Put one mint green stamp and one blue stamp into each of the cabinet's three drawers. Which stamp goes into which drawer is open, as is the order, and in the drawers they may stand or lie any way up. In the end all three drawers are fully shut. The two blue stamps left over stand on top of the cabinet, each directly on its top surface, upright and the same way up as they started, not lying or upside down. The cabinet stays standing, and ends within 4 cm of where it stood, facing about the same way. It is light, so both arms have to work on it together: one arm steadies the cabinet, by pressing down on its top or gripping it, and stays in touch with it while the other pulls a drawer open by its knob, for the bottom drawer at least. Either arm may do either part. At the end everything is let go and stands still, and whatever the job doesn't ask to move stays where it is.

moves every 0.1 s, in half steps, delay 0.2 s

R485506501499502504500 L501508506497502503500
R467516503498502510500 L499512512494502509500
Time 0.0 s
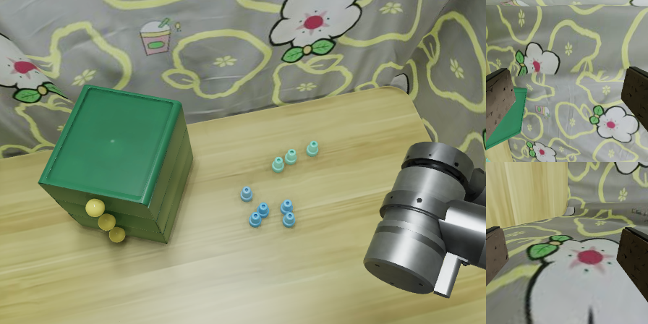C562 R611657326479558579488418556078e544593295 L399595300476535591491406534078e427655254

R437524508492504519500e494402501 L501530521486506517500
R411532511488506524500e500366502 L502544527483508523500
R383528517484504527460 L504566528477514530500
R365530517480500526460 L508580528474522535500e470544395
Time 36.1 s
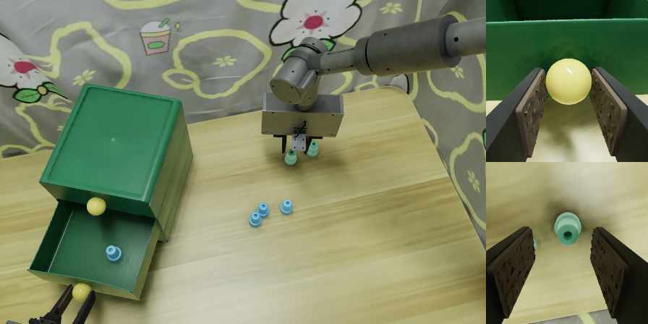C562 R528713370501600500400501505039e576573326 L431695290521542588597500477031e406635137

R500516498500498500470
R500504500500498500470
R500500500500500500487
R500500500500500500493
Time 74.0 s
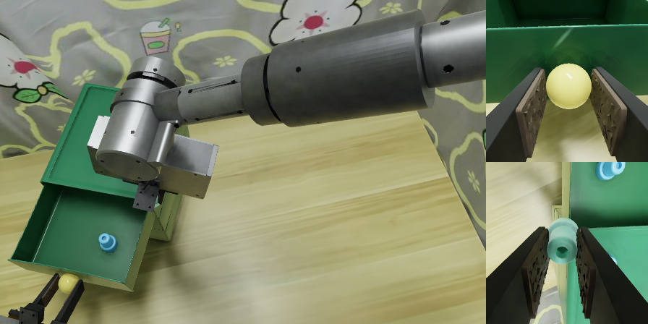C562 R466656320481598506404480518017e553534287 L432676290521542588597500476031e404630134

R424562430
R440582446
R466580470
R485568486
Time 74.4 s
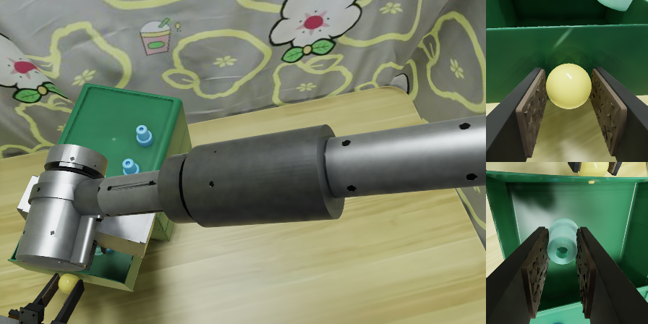C562 R446662302477597507405476520017e542546276 L432676290521542588597500476031e404630134

R494548499
R496532501
R498516500
R500504500
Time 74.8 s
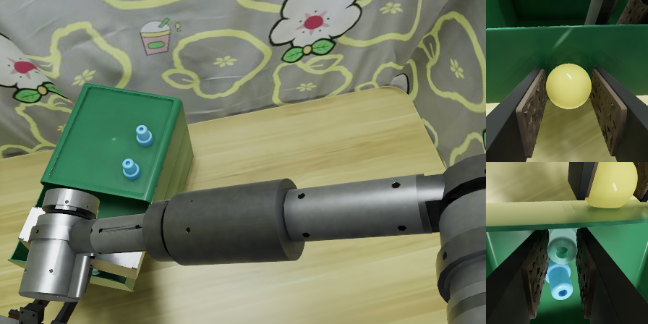C562 R441676298477597506405477520017e537560274 L432676290521542588597500476031e404630134

hold
hold
R498500500500500500514
R500500500500500500514
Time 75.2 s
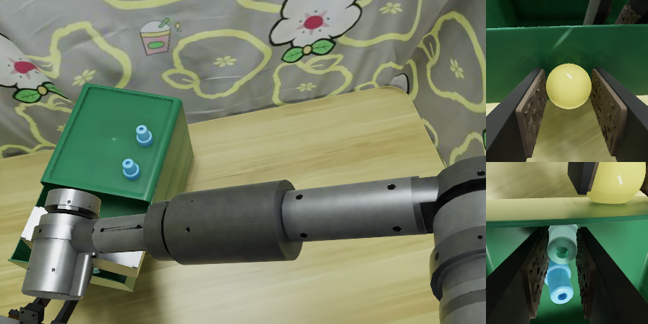C562 R441677299477597507405476520017e536561274 L432676290521542588597500476031e404630134

R500500500500500500508
hold
hold
hold
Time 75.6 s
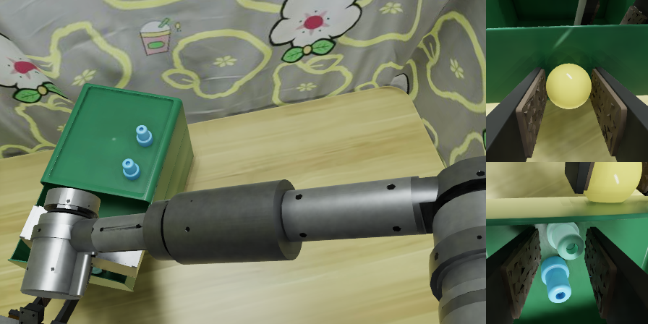C562 R440677299477597507405476520030e536561274 L432676290521542588597500476031e404630134

R502480500
R504462499
R512434501
R522414501
R552422507501496496500
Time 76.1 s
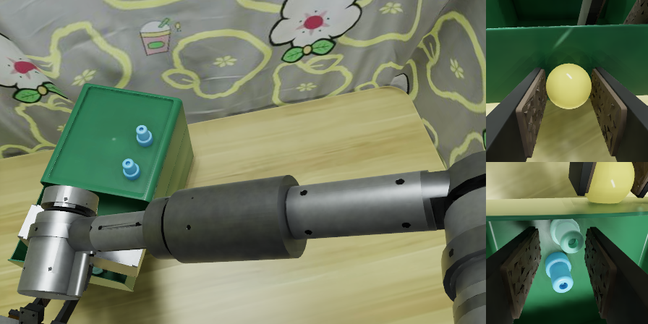C562 R441675298478597507405477520030e537558274 L432676290521542588597500476031e404630134

R577440513500492492500
R608464514497490487500e555416531 L501500513
R628482512497490485500e559422532 L505500524
R638494508498488483500 L510498547
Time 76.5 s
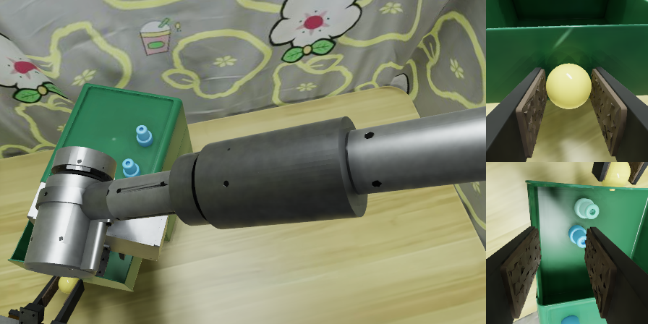C562 R455659300482598505403481516030e545539276 L432676291521542588597500476031e404631135

R638500506498488483500 L514498565
R636502506497490485529 L517496578
R634500507497490487529 L518496584
R613498507498494491512 L519496582
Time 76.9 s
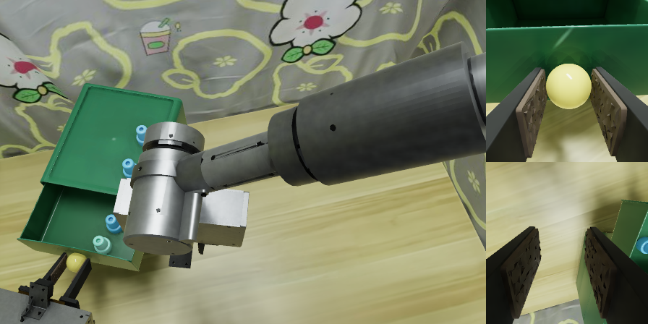C562 R480659301493600502401493509030e555527281 L434676299521543588597500476031e403639142

R597498505499496494500e540460497 L517498578
R567498503 L515498563
R542498503 L511496550
R520500502 L509496535
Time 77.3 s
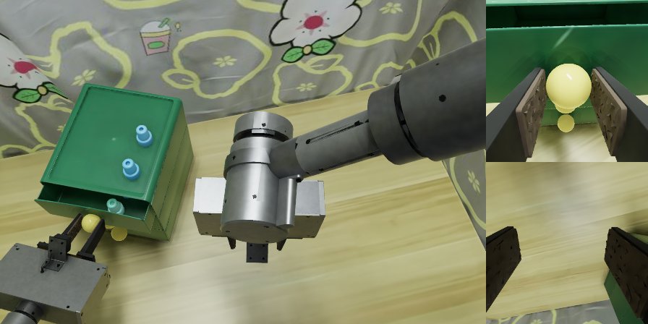C562 R507659302501600500400501503060e566517282 L437676317521542588597500476031e403654160

R504500499 L506498526
L503498513
L501498504
L500500500500500500523
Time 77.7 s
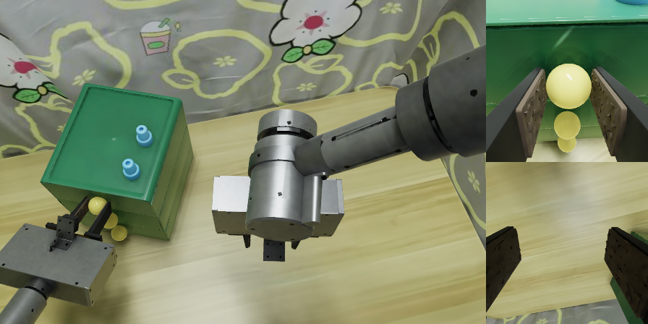C562 R511659302501600501400501503060e568515282 L439676323521542588597500476031e403658168

L500500500500500500523
L497496485500500500511
L492494470
L487488440
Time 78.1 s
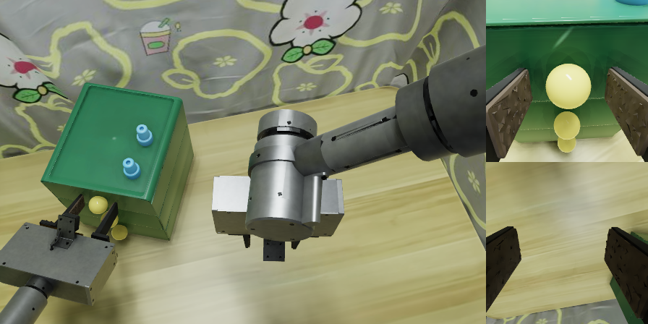C562 R511659302501600501400501503060e568515282 L439676323521543588597500477053e403657167

L482480416
L480480414
L483480420
L486484442
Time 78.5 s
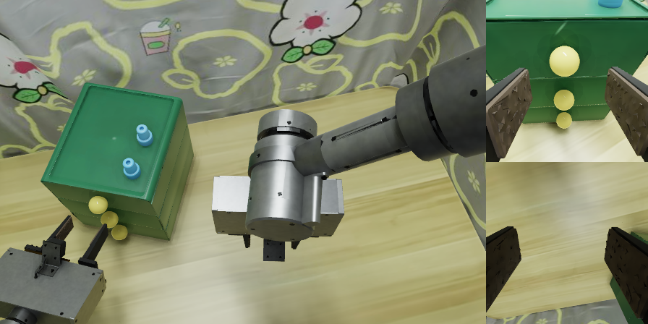C562 R511659302501600501400501503060e568515282 L436672310522542588597499477053e403650155

L491490459e488458460
L496496481
L499500494
hold
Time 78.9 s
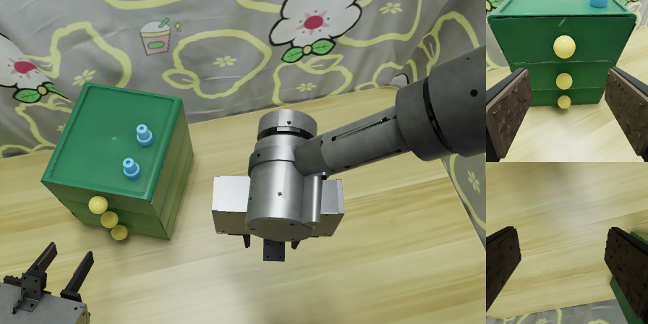C562 R511659302501600501400501503060e568515282 L434669300521543588597499477053e402640143

hold
hold
hold
hold
